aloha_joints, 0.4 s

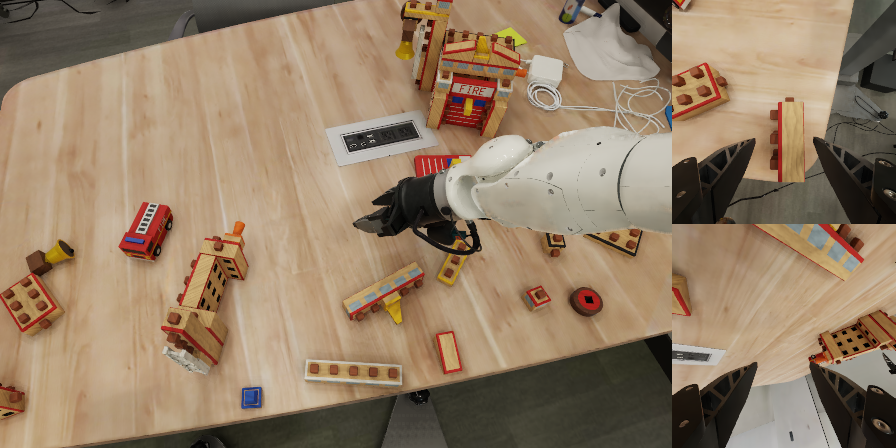R joints 29 -56 -80 -83 -58 6 -32, 536 -195 144, 42 57 -70, -65 73 21, 60. L joints 11 -18 9 -61 -19 -10 -71, 394 484 73, 3 -26 -96, -99 -12 0, 70. Camera 171 -46 744, 50 -12 -86, -24 -97 0
[0.198, -0.306, 0.165, -1.056, -0.339, -0.176, -1.238, 0.78, 0.512, -0.986, -1.403, -1.456, -1.006, 0.103, -0.561, 0.67]

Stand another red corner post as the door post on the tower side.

[0.270, -0.347, 0.191, -1.040, -0.352, -0.168, -1.148, 0.79, 0.512, -0.985, -1.403, -1.456, -1.006, 0.103, -0.561, 0.67]
